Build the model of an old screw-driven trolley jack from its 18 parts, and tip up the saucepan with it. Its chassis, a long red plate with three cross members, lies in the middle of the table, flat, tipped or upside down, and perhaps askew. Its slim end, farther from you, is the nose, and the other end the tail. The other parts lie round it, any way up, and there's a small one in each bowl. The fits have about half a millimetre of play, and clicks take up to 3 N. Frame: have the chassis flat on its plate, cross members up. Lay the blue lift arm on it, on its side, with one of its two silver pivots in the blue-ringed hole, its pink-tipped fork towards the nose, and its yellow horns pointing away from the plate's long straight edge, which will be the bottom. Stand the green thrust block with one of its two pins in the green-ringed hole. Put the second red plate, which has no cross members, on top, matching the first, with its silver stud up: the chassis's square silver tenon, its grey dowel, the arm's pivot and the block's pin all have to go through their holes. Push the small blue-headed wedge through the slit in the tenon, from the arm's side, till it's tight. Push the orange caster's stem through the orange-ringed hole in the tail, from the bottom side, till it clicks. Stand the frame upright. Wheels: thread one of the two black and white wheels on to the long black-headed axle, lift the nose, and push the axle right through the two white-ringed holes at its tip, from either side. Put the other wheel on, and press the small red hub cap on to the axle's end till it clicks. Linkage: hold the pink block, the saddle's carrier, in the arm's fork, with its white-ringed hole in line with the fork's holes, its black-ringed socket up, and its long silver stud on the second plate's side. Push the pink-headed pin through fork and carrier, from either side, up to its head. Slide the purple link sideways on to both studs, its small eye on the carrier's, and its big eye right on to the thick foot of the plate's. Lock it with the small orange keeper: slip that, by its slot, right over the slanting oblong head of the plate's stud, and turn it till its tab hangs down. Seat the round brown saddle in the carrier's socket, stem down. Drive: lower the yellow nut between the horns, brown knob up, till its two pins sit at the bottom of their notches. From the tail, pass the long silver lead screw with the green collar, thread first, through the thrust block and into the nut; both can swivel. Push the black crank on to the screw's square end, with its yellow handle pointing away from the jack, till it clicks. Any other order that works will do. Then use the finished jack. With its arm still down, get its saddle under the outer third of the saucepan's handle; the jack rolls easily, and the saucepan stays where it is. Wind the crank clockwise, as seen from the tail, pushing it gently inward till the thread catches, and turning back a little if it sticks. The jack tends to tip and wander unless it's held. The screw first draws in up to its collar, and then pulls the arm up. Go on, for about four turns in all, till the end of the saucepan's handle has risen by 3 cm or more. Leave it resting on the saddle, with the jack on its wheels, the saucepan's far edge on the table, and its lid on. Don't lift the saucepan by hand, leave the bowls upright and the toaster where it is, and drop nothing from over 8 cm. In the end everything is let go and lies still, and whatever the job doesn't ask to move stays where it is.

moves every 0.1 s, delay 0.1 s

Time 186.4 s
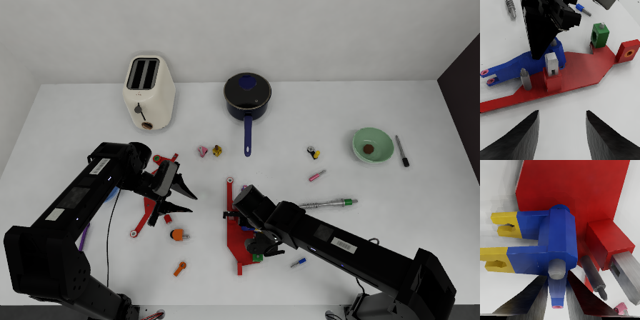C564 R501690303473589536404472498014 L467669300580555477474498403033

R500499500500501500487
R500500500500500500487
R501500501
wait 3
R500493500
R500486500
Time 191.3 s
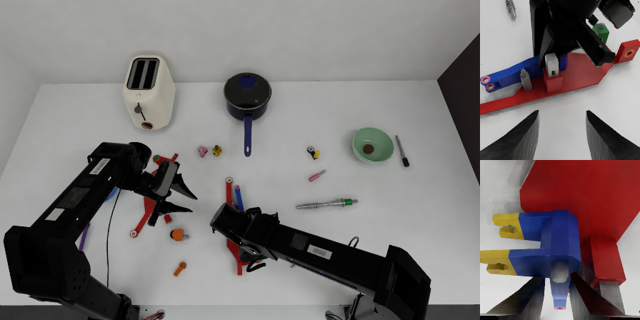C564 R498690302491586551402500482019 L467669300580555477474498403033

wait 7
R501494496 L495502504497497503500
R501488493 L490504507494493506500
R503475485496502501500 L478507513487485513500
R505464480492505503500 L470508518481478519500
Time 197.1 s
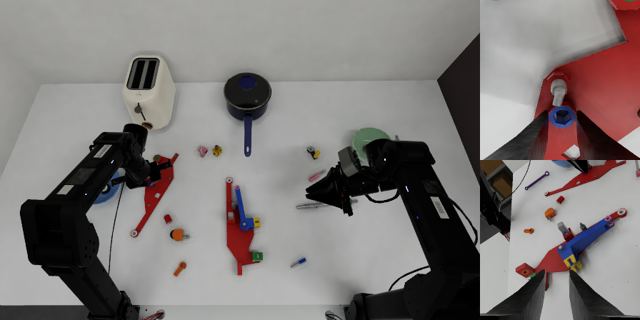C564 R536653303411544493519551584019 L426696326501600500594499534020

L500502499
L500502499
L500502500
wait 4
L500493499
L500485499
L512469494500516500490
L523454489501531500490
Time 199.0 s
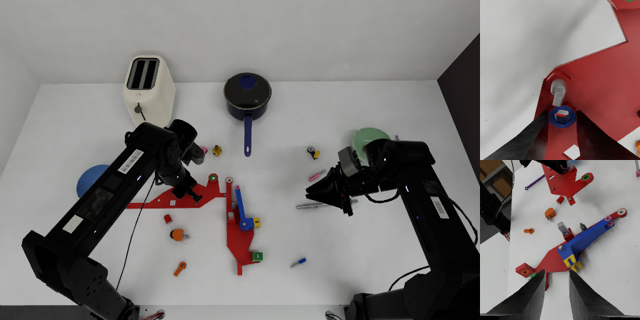C564 R536653303411544493519551584019 L459670311499600499566500425020

L547483475500550499490
L547487475500549499490
L546492475500549500490
L547495475500549499490
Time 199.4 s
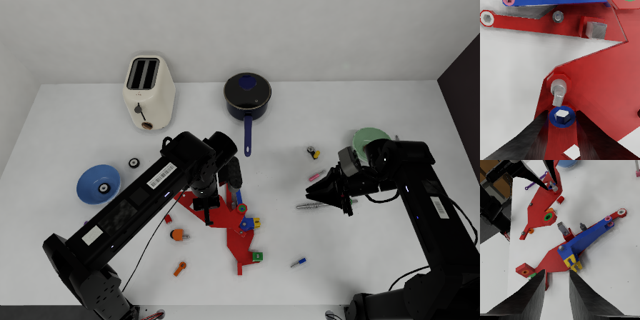C564 R536653303411544493519551584019 L481665301499600500500500400020

L545502476500549499490
L543506477500548499490
L533514484500540499490
L523519490500531498490
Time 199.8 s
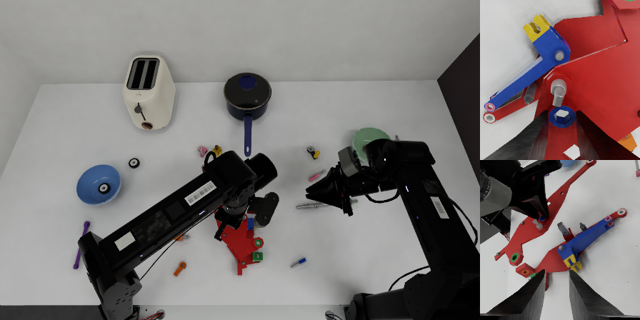C564 R536653303411544493519551584019 L497669293498600500444499417020

L510518496500517498490
L505514497500507498490
L502505498
L502498498
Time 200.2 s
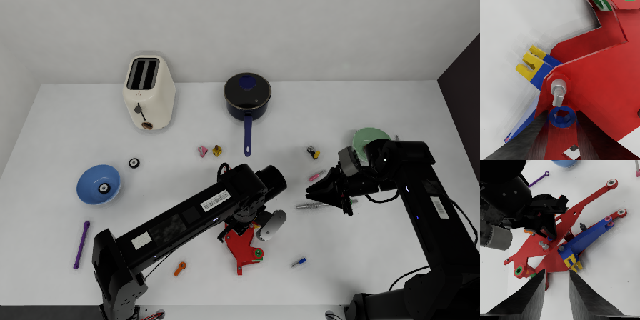C564 R536653303411544493519551584019 L499677293498600501433500426020

L501495498
L500495498
L500494497
L501494497
L500495497
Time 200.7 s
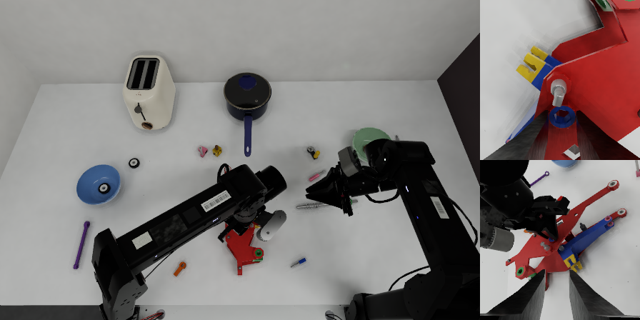C564 R536653303411544493519551584019 L499676293499600501433500426020

L500497498
L500498498
hold
hold
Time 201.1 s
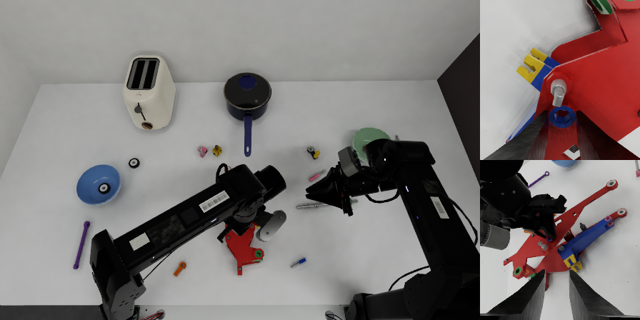C564 R536653303411544493519551584019 L499675292500600501432501426020

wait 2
L500501500
L500502500499500501490
L500502500
L500503500
L500504501
L501505501
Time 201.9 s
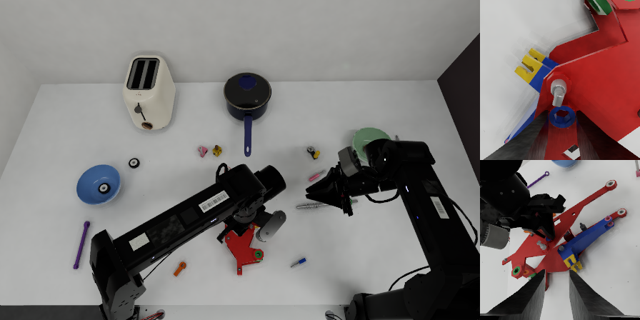C564 R536653303411544493519551584019 L499675292500600500432500426020

L501507501
L500508501
L500507501
L501507501
L501505501
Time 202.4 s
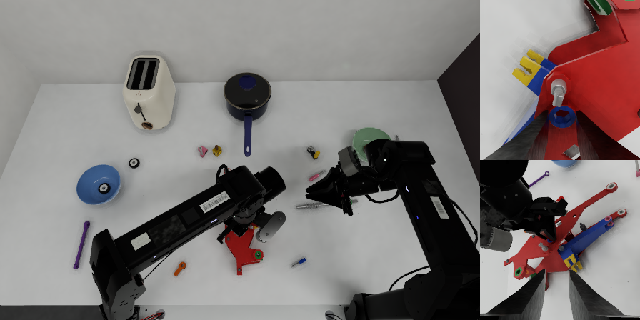C564 R536653303411544493519551584019 L499677292500600500432500426020

L501504501
L500503501
L500503501
L500503501
L500503501
L500503501
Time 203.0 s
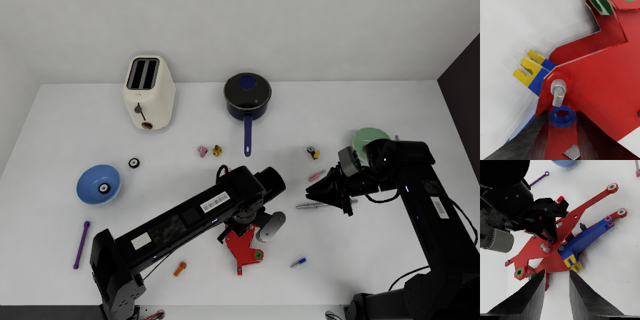C564 R536653303411544493519551584019 L499678292500600500432500426020

hold
hold
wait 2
L500503500
L500506500
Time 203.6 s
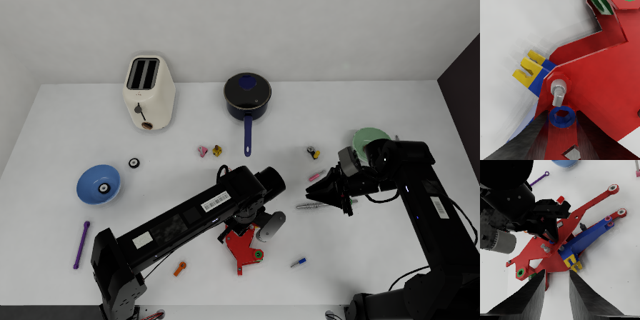C564 R536653303411544493519551584019 L499678292500600500432500426020

L500505500
L500505500
L500506501
L500504501
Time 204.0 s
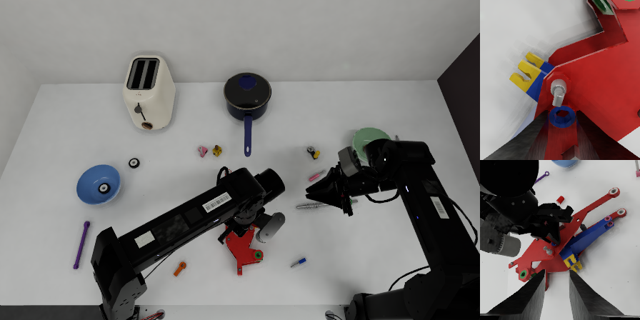C564 R536653303411544493519551584019 L499680292499600500432499426020

hold
hold
hold
L500503500
L500506500
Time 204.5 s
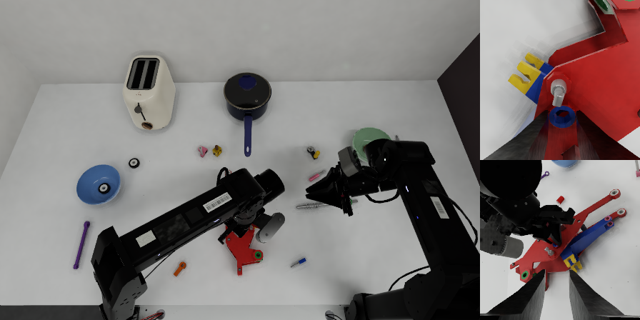C564 R536653303411544493519551584019 L499682292499600500432499426020

L500506500
L501506500
L500507500
L500505500
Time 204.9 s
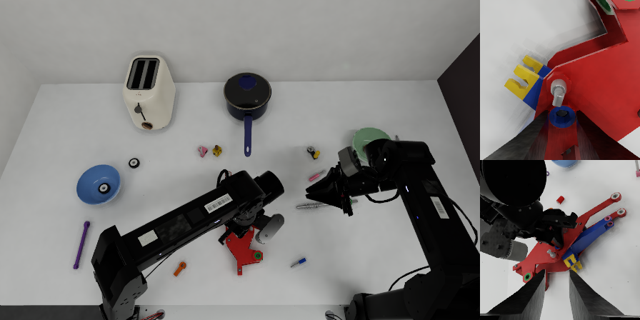C564 R536653303411544493519551584019 L499684292500600500432499426020

L500502500
hold
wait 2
L500501500500500501514
L500501500500500501513
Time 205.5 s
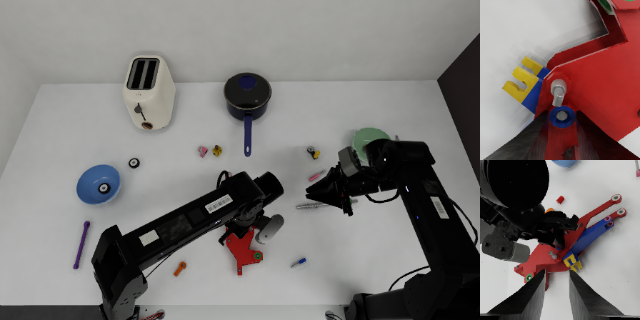C564 R536653303411544493519551584019 L499685292500600500432499426021

L500500500500500500510
hold
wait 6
R505503505498502495500 L500493500
R510505509497503489500 L500487500
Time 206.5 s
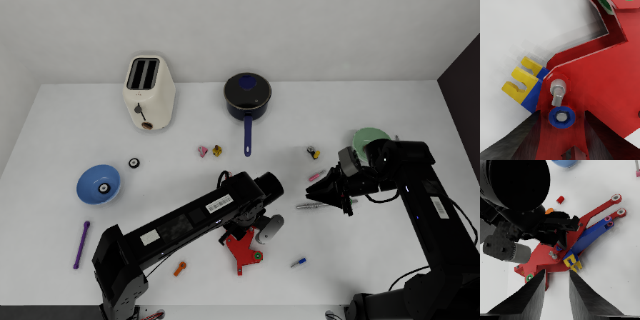C564 R536653303411545494520551584019 L499685292499600499432499426031

R517511519494508476500 L502476499504496495493
R521516527492513465500 L503469497507492490493
R529517521494522461500 L510473494512486479500
R535517511497530461500 L517483490515482470500
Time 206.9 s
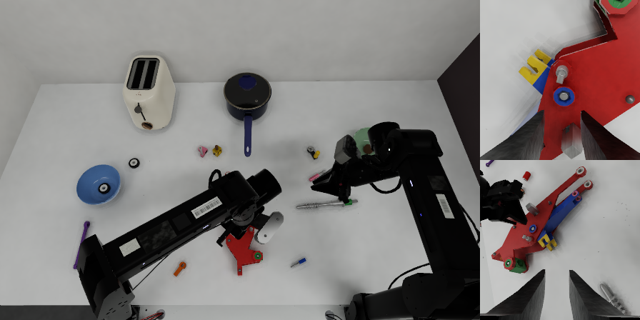C564 R542655309429570499544545578019 L499675291508599506437510423025

R541513496503536466500 L527489487513479462500
R543510485508539471500 L534489487509477458500
R541507479510536479500 L542493481498474458500
R539505479512533484500 L547495476489473459500
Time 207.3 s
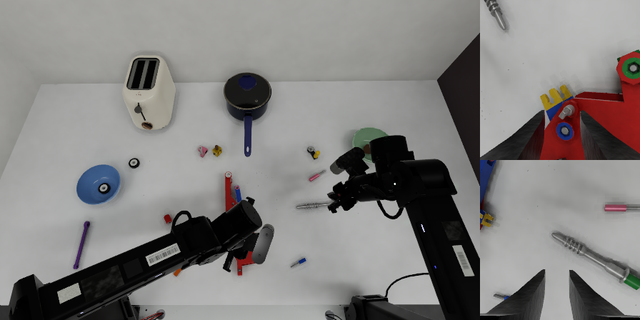C564 R557660302472592527587513547019 L509673282549583528476543413025

R529504486510524490500 L550502472478470474500
R521502494507517494500 L550507470469469487500
R511500501505509497500 L540515475468470504500
R506499504503504498500 L528521479471472516500
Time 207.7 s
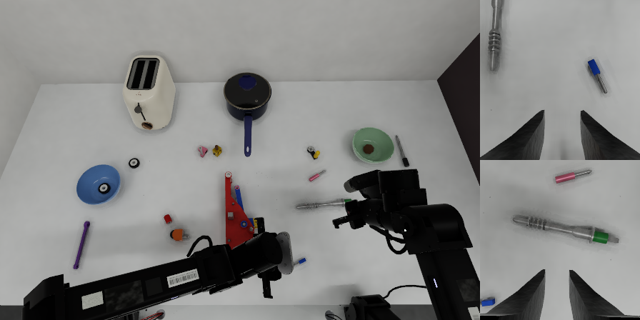C564 R565662297487591538596502527019 L528676270555581521515514402025

R504498505503502498500 L516527487478476520500
R503499505502502498500 L508531493484479520500
R503499505502502498500 L503527498492487513500
R503499505502502499500 L501520501498494505500
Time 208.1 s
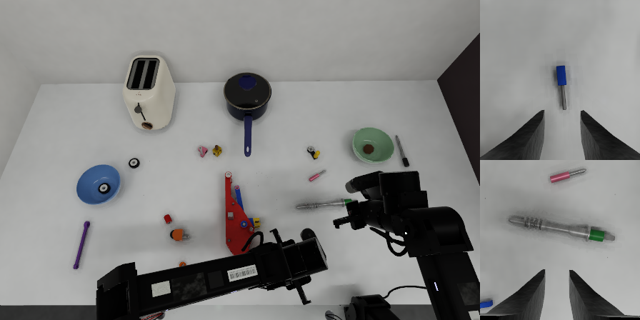C564 R565661297488591539597501526019 L533685267532594511537499407025

R502499504 L502509503
R501500502 L503504504
L502503504
L502503503
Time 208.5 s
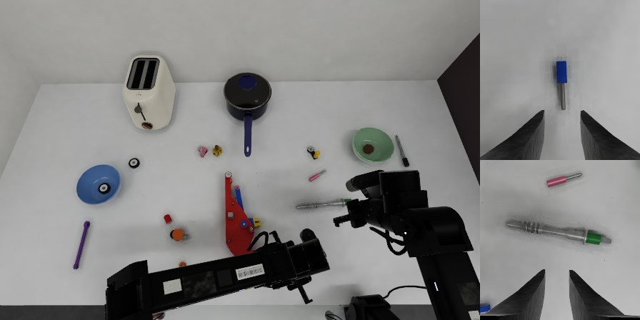C564 R566661298489591541597500525019 L533688266530595511539498408025

L502503503
L502503503
L501502502
hold
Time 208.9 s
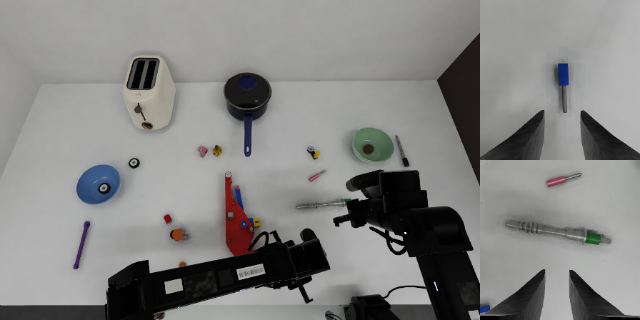C564 R566661298489591541597500525019 L533688267530595512540499408025

hold
hold
L505503502
L509505503500498501500
L515506505499497502500
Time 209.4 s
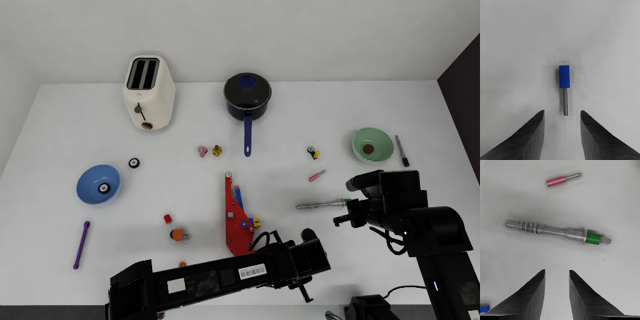C564 R566661298489591541597500525019 L534690268529595512541499409025

L515506506499497502500
L512506505500498503500
L508505503500498503500
L505505502
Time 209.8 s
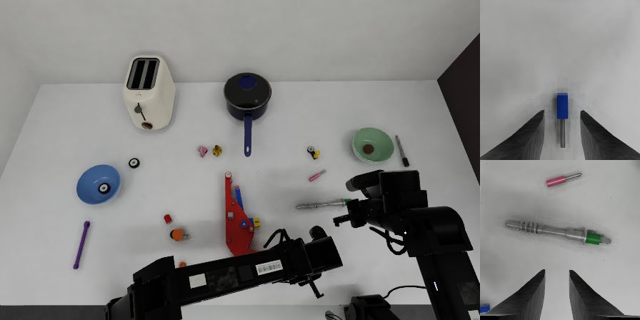C564 R566661298489591541597500525019 L540693270526596513544500410025

L502505501
L502506502
L503506502
L503504501
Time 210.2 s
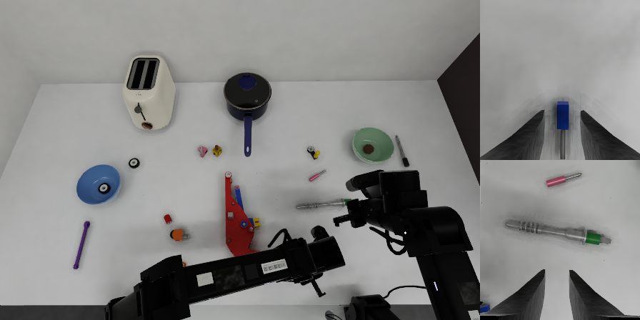C564 R566661298489591541597500525019 L541695270525596513544500410025

L502503501
L501503501
L501503500
L501503500
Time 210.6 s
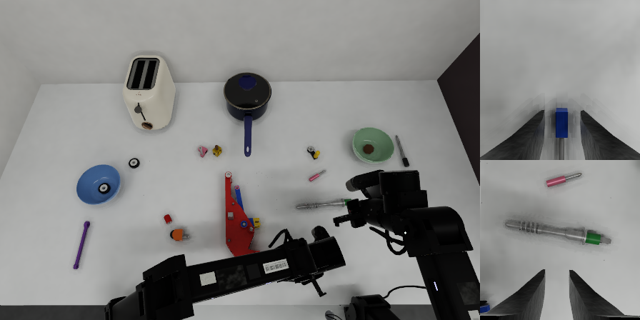C564 R566661298489591541597500525019 L541696270525596513544500410025

L500502500500501500475
L500501500500501500475
L500500500500501500489
L500500500500500500493
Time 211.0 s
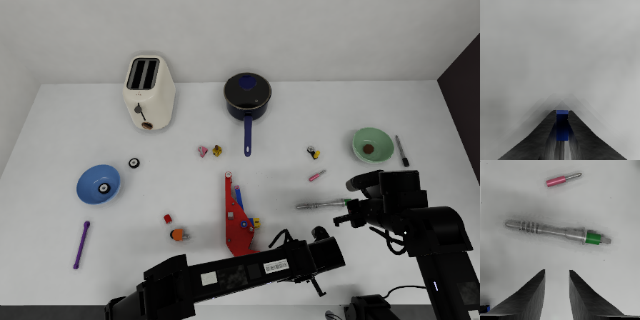C564 R566661298489591541597500525019 L541697270525596513544500410008

L500500500500500500493
L500500500500500500493
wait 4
L499491500
L498482500
L486462499501503497493
L474446498502506493493
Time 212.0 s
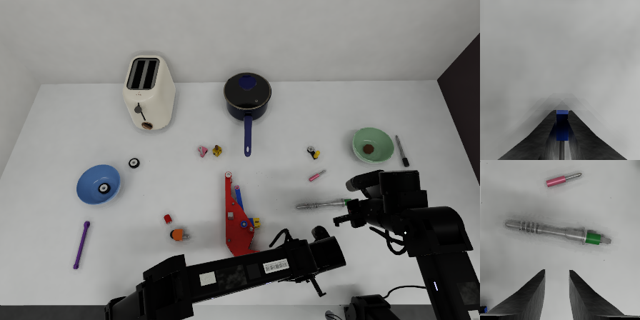C564 R566661298489591541597500525019 L539692270525596513543501410008

L462437499503507491493
L456438500503507491493
R493502496501495501523 L452440501504508492493
R486505493501491502523 L450440502505509493493
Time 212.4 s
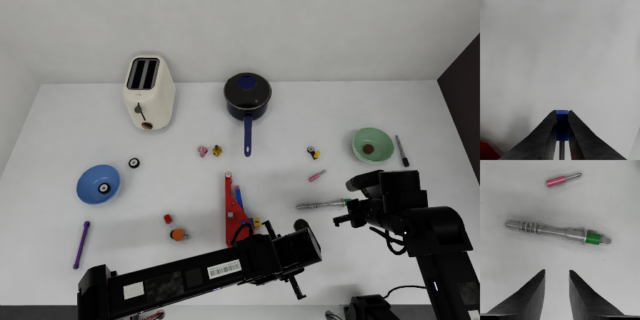C564 R566662298489591541597500525024 L526670270537592514536500407008

R468511483503479507513 L447444505506510494493
R454516475505469510500 L444447508507510496493
R445517469508460514500 L455479525505513503493
R443516469511457517500 L468508541503515510493
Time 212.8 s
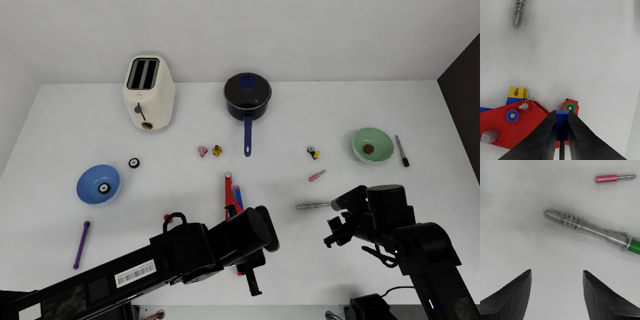C564 R551669288465587536581509558041 L504648275545587517525506403008

R444514470514456519500 L491538545498514513493
R446513471515456520500 L507551540495513512493
R447512474517457521500 L515554533494510508493
R448512477518458522500 L516550529494508506493
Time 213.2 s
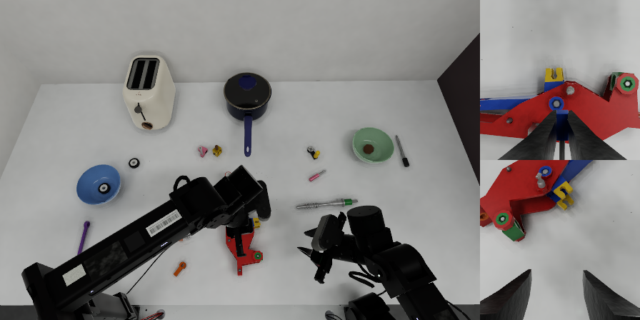C564 R531677277430569518537513592041 L503669292529595506510503401008

R453510484515464520500 L510539519496506502493
R457510490513470517500 L503532510498504500493
R469506496509483511500 L499521503499503499493
R479503499505493506500 L498516500
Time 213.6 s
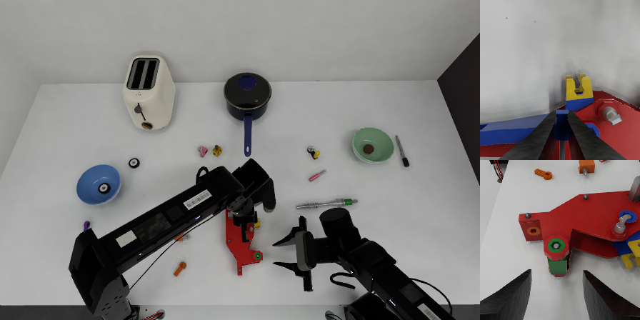C564 R515683272415553497498502600041 L504683298526597502505501400008

R490499500502498503500 L499507499
R497499500
hold
hold
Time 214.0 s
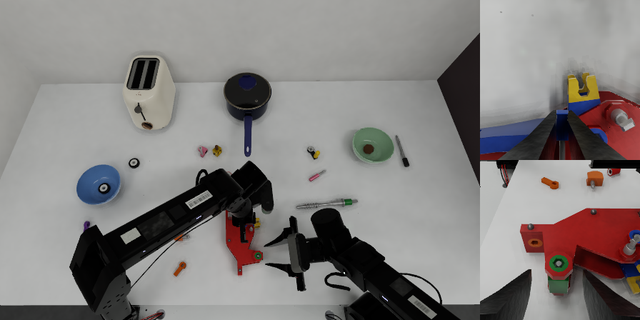C564 R513683272414551496496500600041 L504685298526596502504501400008

hold
hold
hold
hold
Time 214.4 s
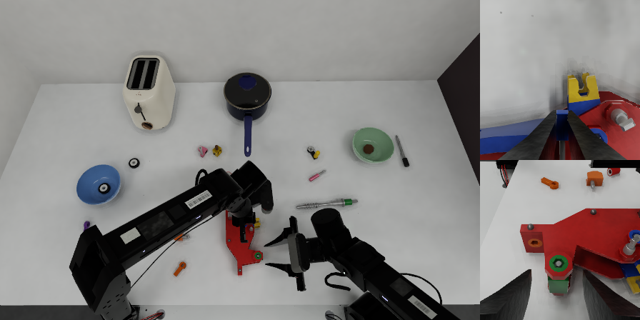C564 R513683272414551496496500600041 L504685298527596501504500400008

R496502500
R492505500
R491506501500500501500
R492505502
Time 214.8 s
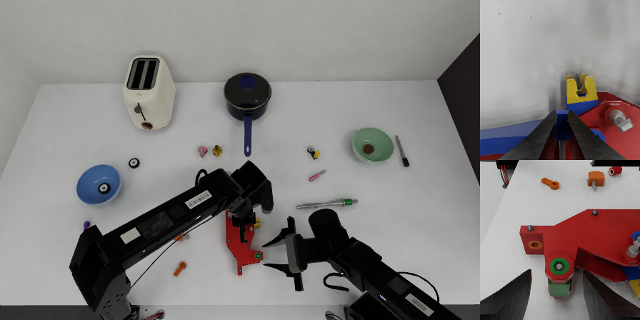C564 R511684271414551496496501600041 L504685298527596501504500400008

R492504503
R493504502
R495503502
R495503501
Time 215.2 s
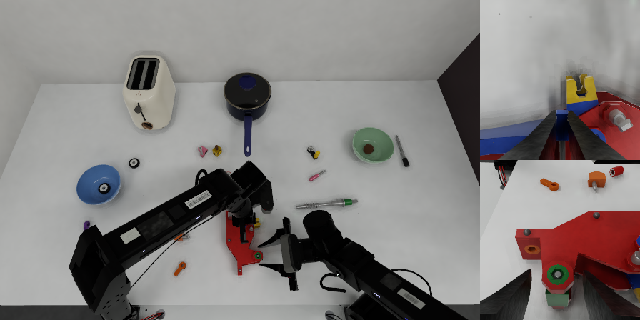C564 R508685272414550496496501600041 L504685298527596501504500400008

R494503501
R496503501
R498501502500501500460
R500501501500501500460
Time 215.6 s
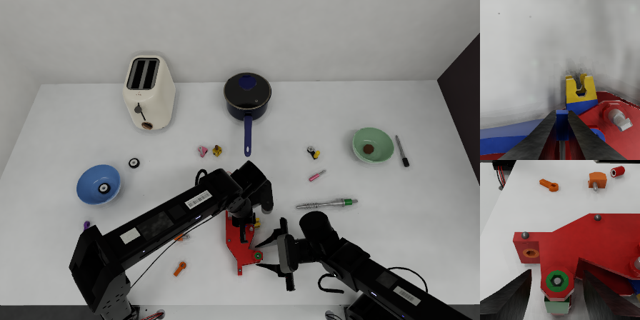C564 R507686272414550496496501600027 L504685298527596501504500400008

R500501501500500500473
R500501501500500500474
R500501501500500500474
hold
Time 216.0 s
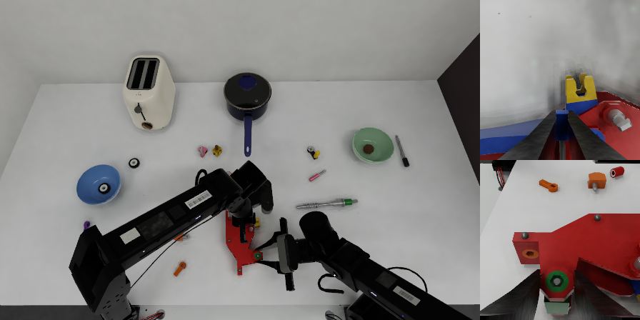C564 R507686272413550496496501600027 L504685298527596501504500400008

hold
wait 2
L498499500
L497498500500500501493
L496499500
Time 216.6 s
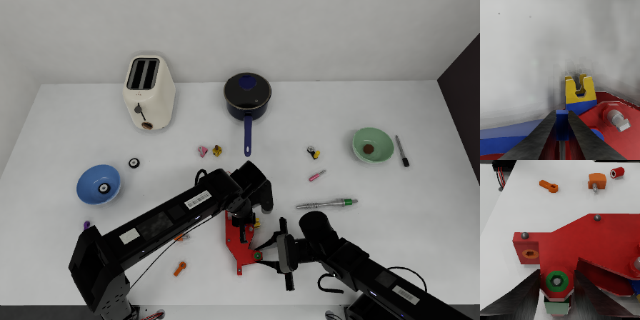C564 R506686272413550496496501600027 L503684297527596501504499400008

L496500501
L496499502
L495500501
L495501501
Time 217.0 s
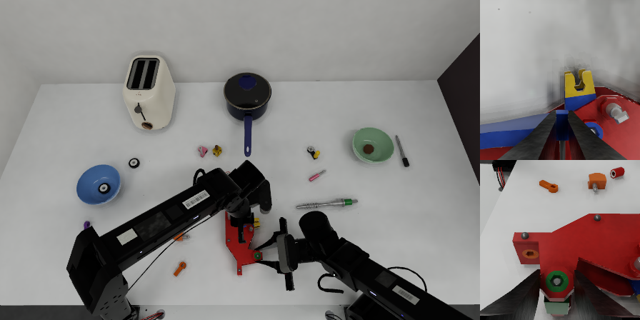C564 R506686272413550496496501600027 L502684297527596501504499400008

L495501501
L496501501
L496501501
L496501501
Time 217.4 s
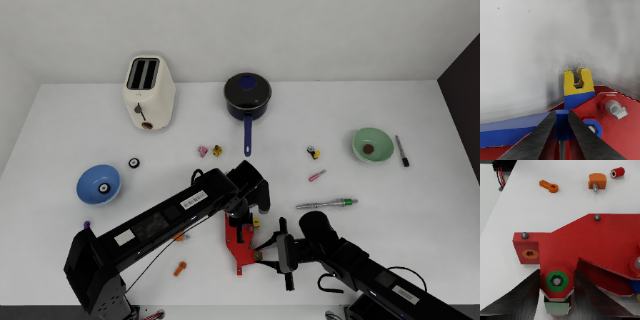C564 R506686272413550496496501600027 L502684297528596500504499400008

L496502501
L496502501
L496502501
L497501501
L497501501
L497501501
L497501501
L498501501
L498501501
L498501501
L498501501
L498501501
L498501501
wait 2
L501500501
L503500501500499501493
L505500501
L507500500500499501493
L507499499
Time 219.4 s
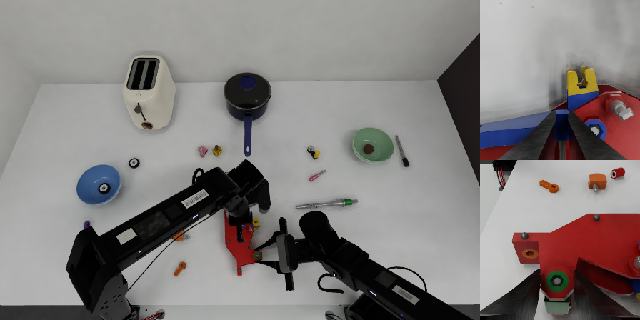C564 R506686272413550496495501600027 L501684298524597501505500400008

L507498498
L507498497
L507498497
L507498497
L507498497
L507498497
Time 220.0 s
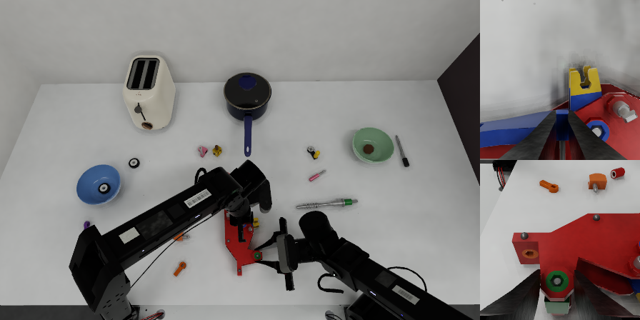C564 R506686272413550496495501600027 L501684298523597502505501400008

L507498497499500497493
L506498498
L505498499
L504498499
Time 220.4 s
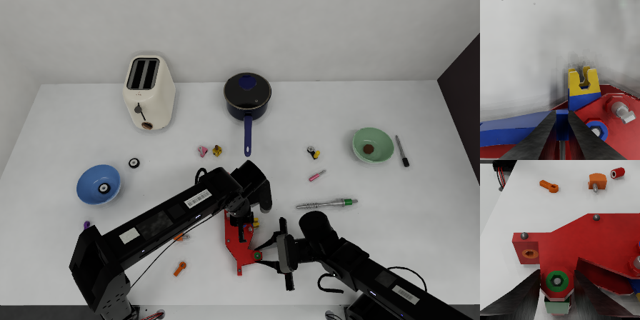C564 R506686272413550496496501600027 L502684298523597501506500400008

L504499500
L503499500
hold
hold
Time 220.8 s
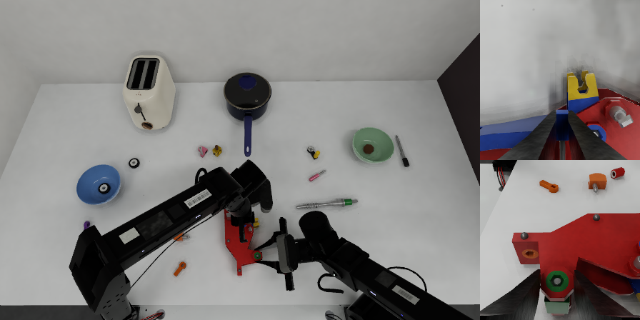C564 R506686272413550496496501600027 L502684298525597501506500400008

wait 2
L499500500
hold
L498500499
L497500499
L496500499
L496500499
L495500499
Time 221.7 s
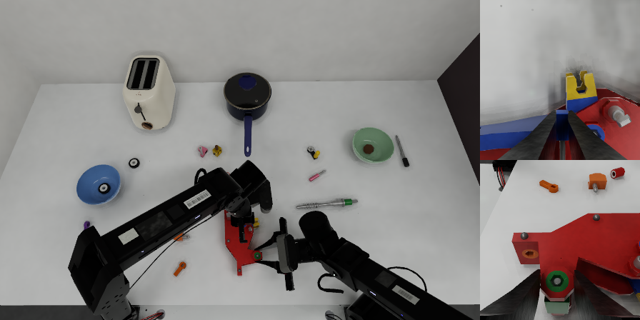C564 R506686272413550496496501600027 L502684298525597501506499400008

L495500500
L494500500
L495500500
L495500500
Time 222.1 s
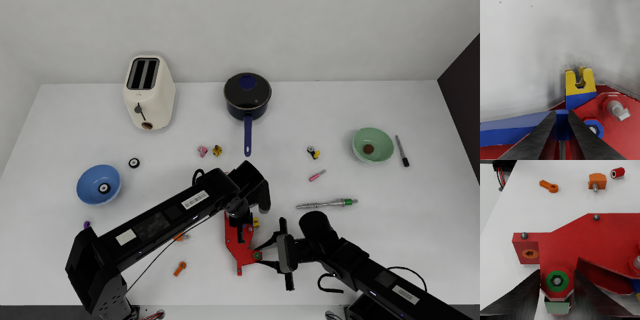C564 R506686272413550496496501600027 L502684297526597501506499400008

L495501500
L495501500
L495501500
L495501500
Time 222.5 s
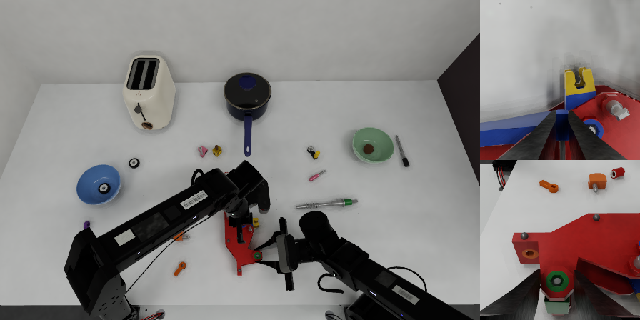C564 R506686272413550496496501600027 L502684297527596501506499400008

L496501500
L496501501
L496501500
L497501500
L497501500
L497501501
L497501500
L497501500
L497501500
L497501501
L498501501
hold
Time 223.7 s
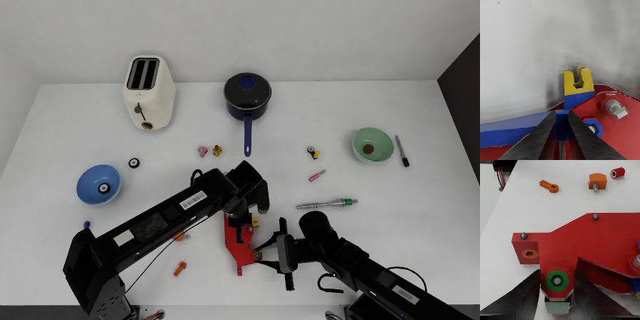C564 R506686272413550496496501600027 L501684297526596500505499400008

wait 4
L501500501
L504500501501499501493
L507500501
L508499500
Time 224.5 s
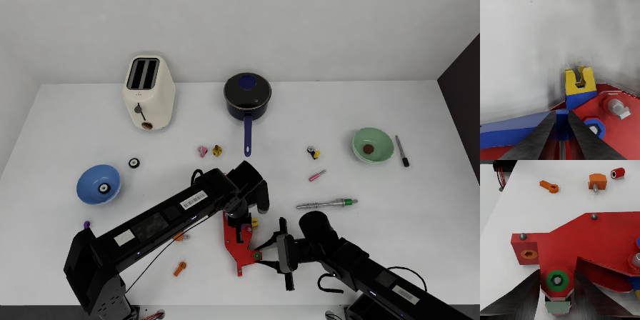C564 R506686272413550496495501600027 L501684297524597502506500400008

L508499499
L508499499
L508498499499500497493
L508498499499500497493
